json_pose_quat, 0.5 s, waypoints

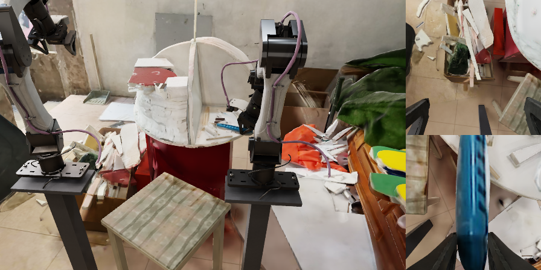R 261 -272 636, 28 26 -92, 88 -45 14, 28. L 281 363 900, 48 3 -87, 2 -100 -2, 90. Camera -647 -187 1158, 85 6 -52, 7 -100 0
{"right": {"position": [0.261, -0.272, 0.636], "rotation": [0.038, -0.829, -0.524, -0.190], "gripper": 0.028}, "left": {"position": [0.281, 0.363, 0.900], "rotation": [0.012, -0.968, -0.008, -0.250], "gripper": 0.090}}

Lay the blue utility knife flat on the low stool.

{"right": {"position": [0.195, -0.255, 0.620], "rotation": [0.036, -0.803, -0.578, -0.139], "gripper": 0.000}}
